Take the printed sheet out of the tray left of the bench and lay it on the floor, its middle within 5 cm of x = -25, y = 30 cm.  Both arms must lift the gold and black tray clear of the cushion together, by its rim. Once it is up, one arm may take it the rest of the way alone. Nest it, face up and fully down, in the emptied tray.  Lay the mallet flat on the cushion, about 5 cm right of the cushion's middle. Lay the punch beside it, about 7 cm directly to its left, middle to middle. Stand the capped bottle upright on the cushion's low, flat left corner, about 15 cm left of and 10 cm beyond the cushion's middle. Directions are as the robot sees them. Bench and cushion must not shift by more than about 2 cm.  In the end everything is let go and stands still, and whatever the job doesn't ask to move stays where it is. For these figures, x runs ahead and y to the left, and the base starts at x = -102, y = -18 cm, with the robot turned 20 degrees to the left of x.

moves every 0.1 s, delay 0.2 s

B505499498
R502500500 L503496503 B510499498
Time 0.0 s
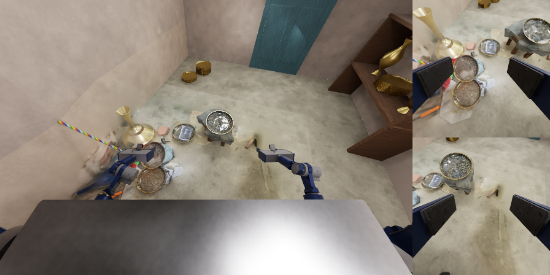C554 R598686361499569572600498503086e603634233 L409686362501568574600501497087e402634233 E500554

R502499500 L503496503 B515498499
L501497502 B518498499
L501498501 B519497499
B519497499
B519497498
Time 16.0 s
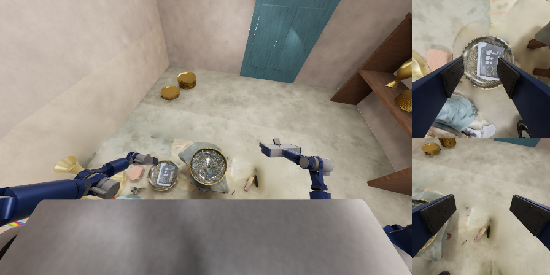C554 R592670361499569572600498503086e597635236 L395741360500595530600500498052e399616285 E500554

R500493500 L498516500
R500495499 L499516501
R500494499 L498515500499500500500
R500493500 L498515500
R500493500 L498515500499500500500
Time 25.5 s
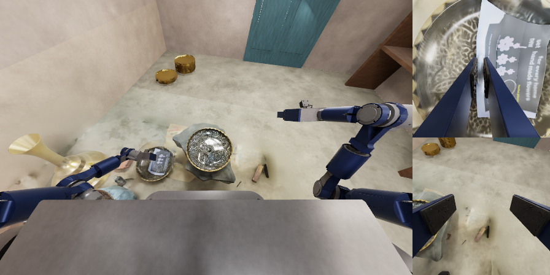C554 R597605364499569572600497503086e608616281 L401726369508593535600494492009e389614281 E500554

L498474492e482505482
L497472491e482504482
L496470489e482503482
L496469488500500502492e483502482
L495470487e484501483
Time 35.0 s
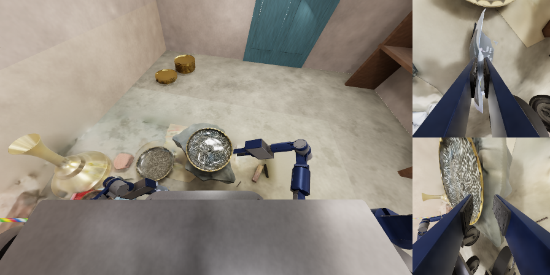C554 R546666348428565524567574501030e584627261 L422718305529595511590469532009e379625230 E500554

L492511497
L492511497
L492511497
L492511497
L493510497
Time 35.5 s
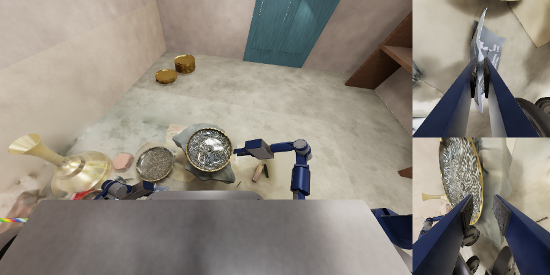C554 R546666348428565524567574501030e584627261 L418724303529595511590469532009e378625230 E500554

L494511498
L494513498
L493514497
L492514499
L492513502
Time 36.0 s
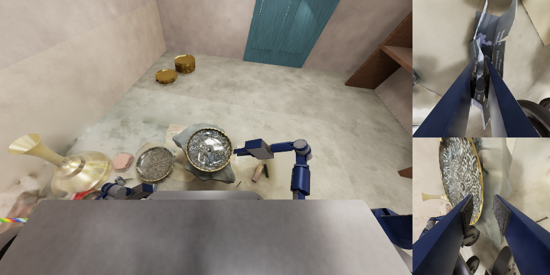C554 R546666348428565524567574501030e584627261 L417728301531594511589467531009e377624230 E500554

L491515505
L500500500500500500492 B500500500
L500500500500500500492
L502496505
L503495501
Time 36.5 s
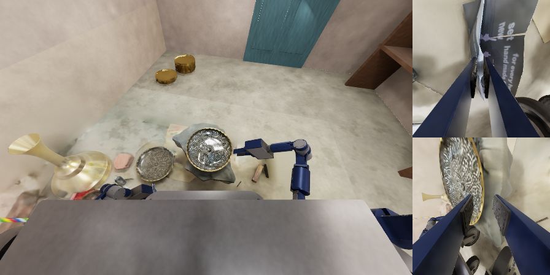C554 R545666348428565524567574501030e584627261 L417728300532594510589466531009e377624229 E500554

hold
hold
hold
hold
L495500499
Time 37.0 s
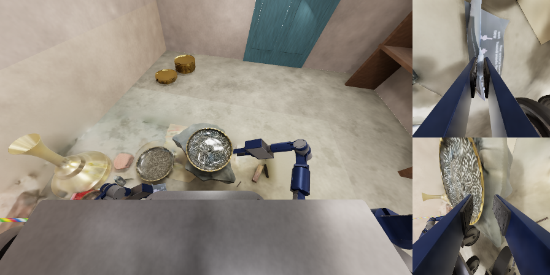C554 R545666348428565524567574501030e584627261 L418726301532594511589466530009e377624229 E500554

L490499498500500501492
L489499498
L491500499499500501492
L492500499
L493499499
L494499499500500501492
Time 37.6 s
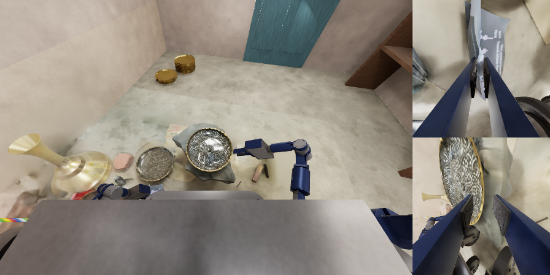C554 R545666348428565524567574501030e584627261 L413726300531595510590468531009e375623228 E500554

L495501499
L495503499500500501492
L495503499
L496502499499500501492
L496502500
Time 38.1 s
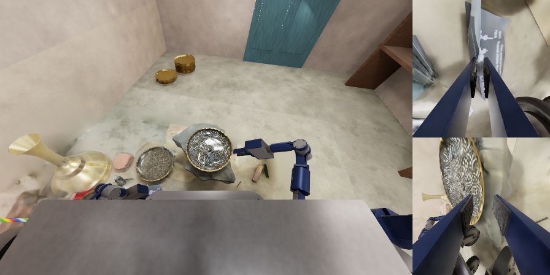C554 R545666348428565524567574501030e584627261 L410726300529595510590469531009e374623228 E500554

L497502500
L497502500500500501492
L497502500
L496502500
L496502499499500501492
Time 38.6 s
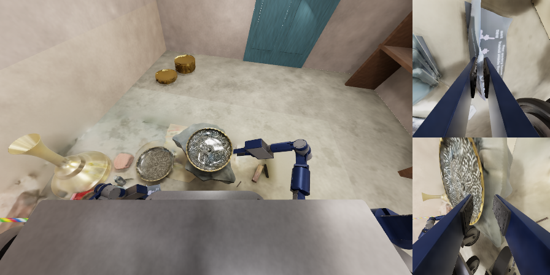C554 R545666348428565524567574501030e584627261 L408728299528596509590471531009e373622229 E500554

L497502500
L497502500
L497501500
L497502500500500501492
L497502500
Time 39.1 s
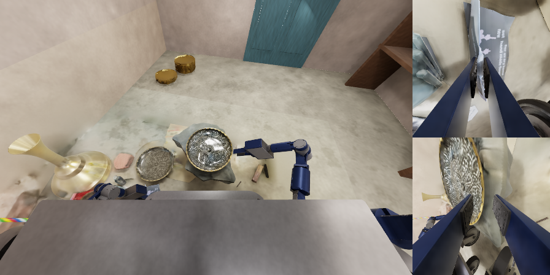C554 R545666348428565524567574501030e584627261 L407728299528596509590471531009e373622229 E500554

L498501500
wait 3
L504500502501498498492
L508499505503496495492
L510498506504494493492
L509499505504493493492
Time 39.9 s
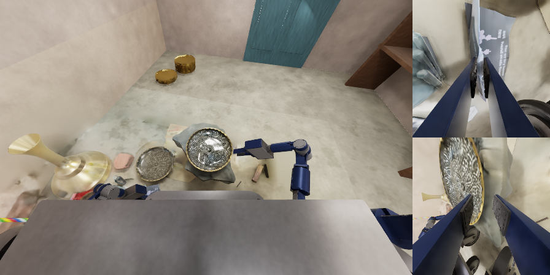C554 R545666348428565524567574501030e584627261 L408728300530595511589468534009e373622228 E500554

L505500503503495496492
L506500502502496496492
L508500504503495494493
L507500504503495494492
L506500502503495495492
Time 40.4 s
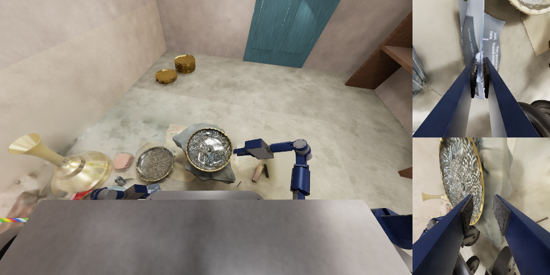C554 R545666348428565524567574501030e584627261 L412728303538590521580456540009e374622224 E500554

L506500503503495495493
L505500502502496496493
L504500503502496497493
L505501502502497497492
L505500502501497496492
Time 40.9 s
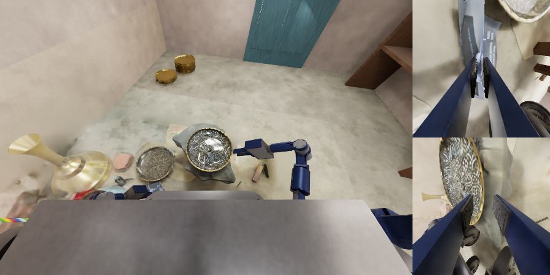C554 R545666348428565524567574501030e584627261 L414727304543586528574449544009e375622222 E500554

L504500502501497497492
L503500502502498497493
L503500501502498497492
L504500502501497497493
L503501502501497498493
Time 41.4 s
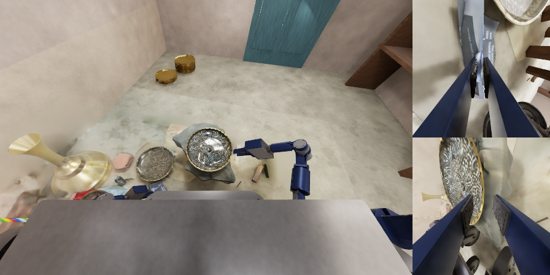C554 R545666348428565524567574501030e584627261 L417727305547582533568443546009e376622221 E500554

L503501502501497498493
L504500501502498497493
L504500501502498497492
L503501502501497497493
L503501502501497497493
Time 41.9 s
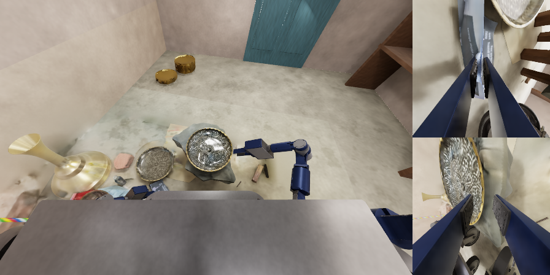C554 R545666348428565524567574501030e584627261 L419727306549579537563439547009e377623220 E500554

L502500502
hold
hold
hold
hold
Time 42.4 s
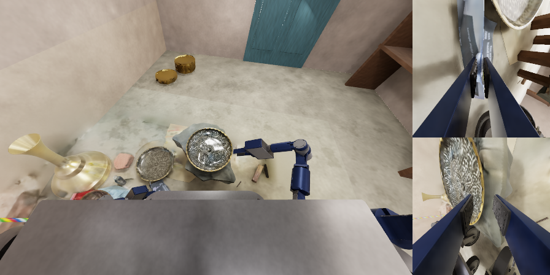C554 R545666348428565524567574501030e584627261 L419727306550577539561437548009e377623220 E500554

L500502500
L500503499499500501493
L499504499
L499504499499500502493
L497502498498500504493
L495501496497500505493
L495500495496500505493
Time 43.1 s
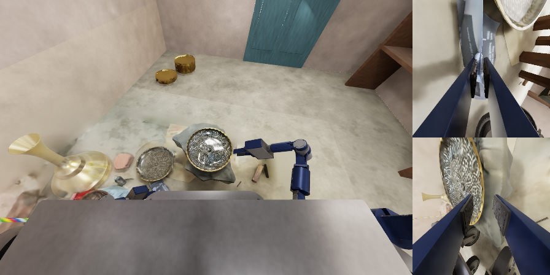C554 R545666348428565524567574501030e584627261 L419728306547580538562440550009e379623220 E500554

L495500495495501506492
L494502495495501506493
L495502496496500506492
L495502496496500506493
L494502496496500505492
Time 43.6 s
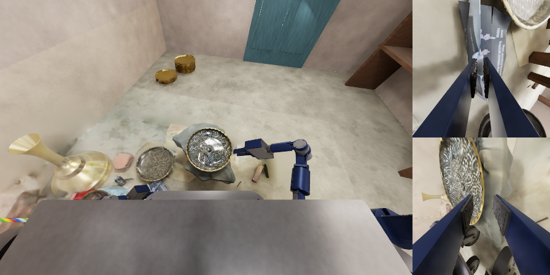C554 R545666348428565524567574501030e584627261 L416729304538587531568451554009e383625218 E500554

L495503496496500505492
L495504496497500505492
L495504496497500504492
L495504495496500504492
L496503497497499503492
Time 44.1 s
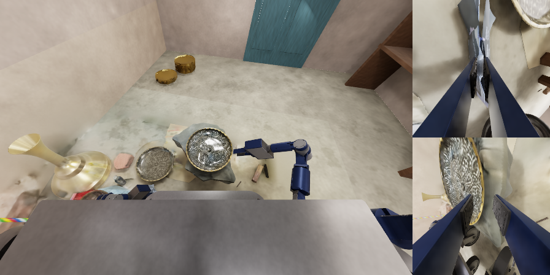C554 R545666348428565524567574501030e584627260 L415729303531591526572459556009e387626219 E500554

L495504497497499503492
L494506495497500504492
L495506496498500503492
L494507496498500503492
L494509495497500503492
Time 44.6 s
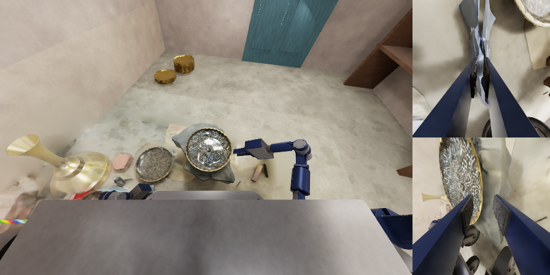C554 R546666348428565524567574501030e584627261 L414729303527593523573464558009e389627219 E500554

L494508496497500503492
L500500500500500500492 B500500500
L500500500500500500492
L497504499
hold
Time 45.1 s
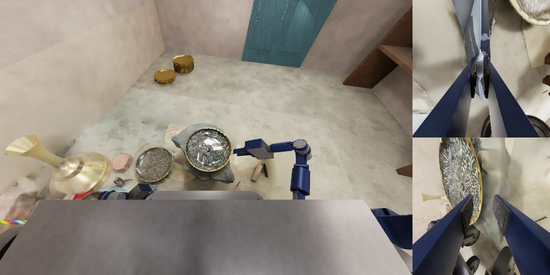C554 R545666348428565524567574501030e584627261 L414728301527594522574466558009e389627218 E500554

hold
hold
hold
hold
hold
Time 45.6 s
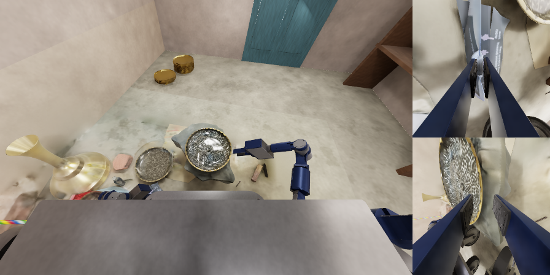C554 R545666348428565524567574501030e584627261 L414728301526594521574466558009e389627219 E500554

hold
hold
hold
hold
hold
